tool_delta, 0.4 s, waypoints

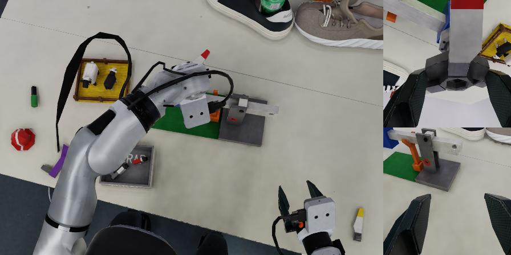R 205 796 117, -19 36 91, 98 1 20, 54. L -24 763 330, -14 92 36, -95 -2 -31, 56. Camera 947, 0 96 29, 100 0 0

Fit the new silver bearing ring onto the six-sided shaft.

R500500500500500500501 L507500512500501500489
